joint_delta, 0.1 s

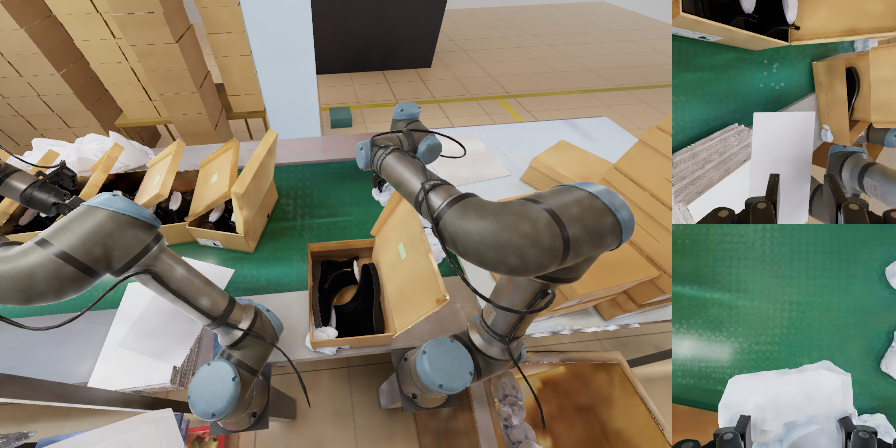R joints -77 -103 -92 -76 93 1, 584 -257 223, 0 5 -100, 20 -98 -5, 58. L joints -31 -125 -45 -148 79 79, 418 601 342, -20 -74 -65, -16 -63 76, 35. Camera -93 -16 912, 62 -4 -79, -9 -100 -2

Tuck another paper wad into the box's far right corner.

R573517495487483609461 L499490482496493507499
